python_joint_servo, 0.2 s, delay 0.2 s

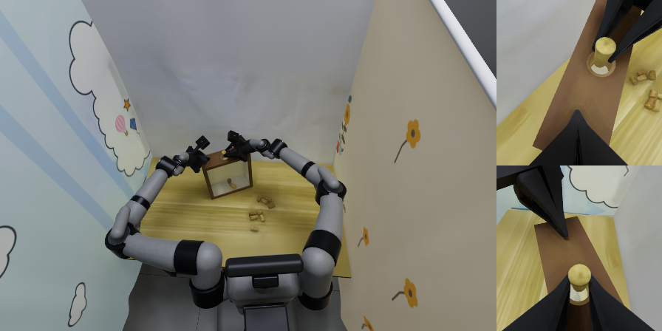R joints -69 20 -66 -67 54 6 -47, 550 107 288, 7 88 -47, 100 -7 1, 18. L joints -57 65 -49 -103 54 31 -34, 531 188 281, 44 -57 -70, -81 -59 -2, 0. Camera -145 33 1277, 54 -2 -84, -6 -100 -2
right.servo_j([-1.209, 0.353, -1.155, -1.175, 0.947, 0.105, -0.822])
right.gripper.move(0.018)
left.servo_j([-0.988, 1.142, -0.856, -1.804, 0.938, 0.546, -0.598])
left.gripper.move(0.000)

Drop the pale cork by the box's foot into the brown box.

right.servo_j([-1.201, 0.349, -1.159, -1.167, 0.945, 0.105, -0.824])
right.gripper.move(0.038)
left.servo_j([-0.987, 1.140, -0.867, -1.807, 0.942, 0.566, -0.603])
